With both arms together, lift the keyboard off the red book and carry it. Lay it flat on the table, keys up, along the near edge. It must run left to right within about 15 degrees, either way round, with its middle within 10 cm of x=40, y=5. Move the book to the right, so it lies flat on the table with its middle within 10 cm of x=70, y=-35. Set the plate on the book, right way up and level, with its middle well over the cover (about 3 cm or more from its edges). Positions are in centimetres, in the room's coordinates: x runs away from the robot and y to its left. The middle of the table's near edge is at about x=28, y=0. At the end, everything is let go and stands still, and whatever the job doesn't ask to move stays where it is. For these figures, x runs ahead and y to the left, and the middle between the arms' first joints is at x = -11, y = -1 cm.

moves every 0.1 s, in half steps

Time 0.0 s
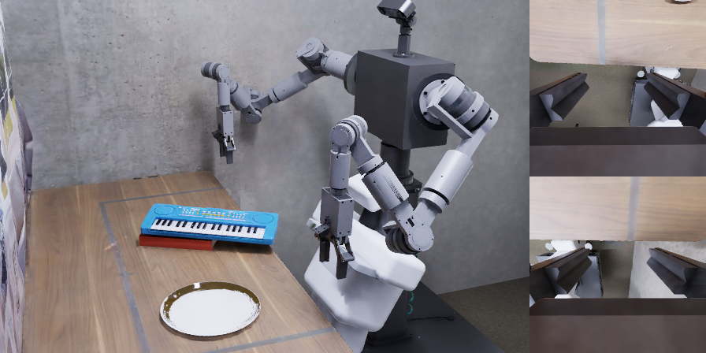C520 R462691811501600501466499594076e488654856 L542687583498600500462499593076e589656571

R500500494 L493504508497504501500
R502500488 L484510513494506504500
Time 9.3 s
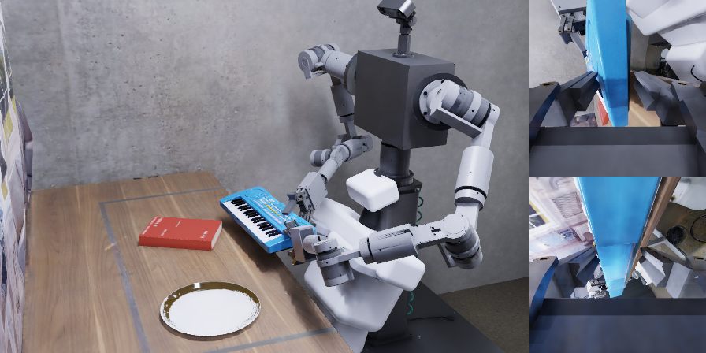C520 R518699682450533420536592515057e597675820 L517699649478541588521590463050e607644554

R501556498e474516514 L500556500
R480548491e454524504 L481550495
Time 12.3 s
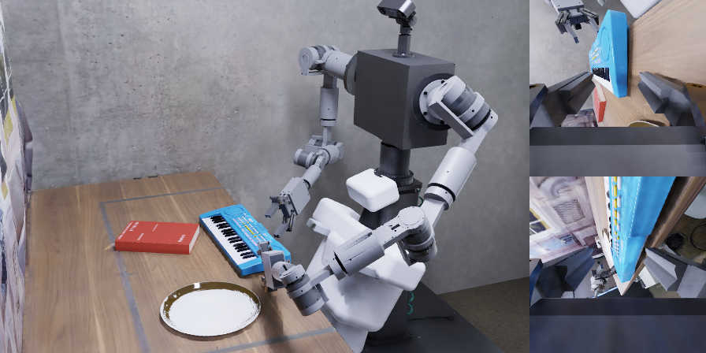C520 R505704687450533420535592516069e571684830 L498707629480542589517591461061e585644564

L500496494
hold
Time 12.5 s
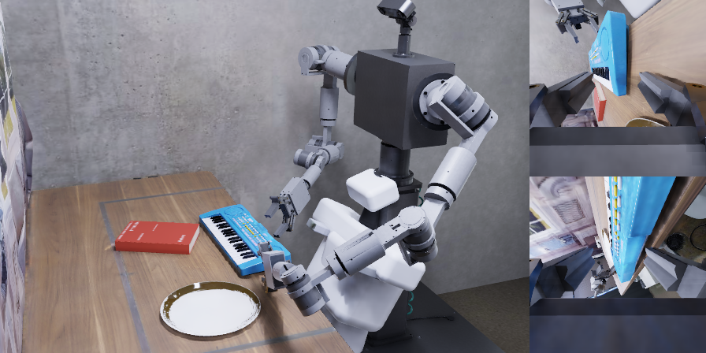C520 R505704687450533420535592516069e571684830 L498706629480542588517590461061e586644564

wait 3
R498494499502498501500 L501494498503494499507
R498488499 L501488498504490495507
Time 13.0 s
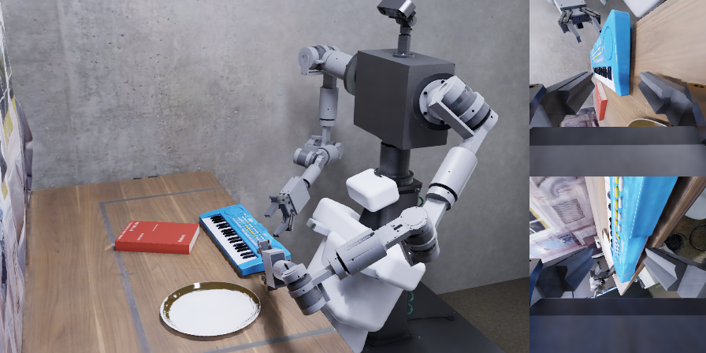C520 R504703687450533420535592517069e570685830 L498705629478541589519591463064e587644563

R497476501506496507500 L503478492508484490506
R497468501510494508500 L502466490510478489500
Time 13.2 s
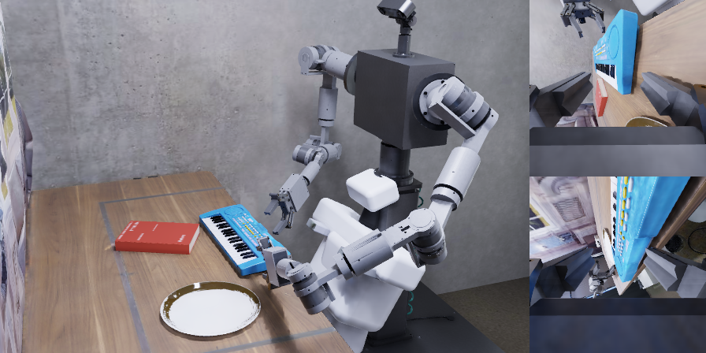C520 R504701687451534420532593520069e567685829 L498702629473539588525591468067e592644560

R489454500513490511500e435508491 L497460480514468484500
R482448498519488513500e418506480 L493454474518462481500
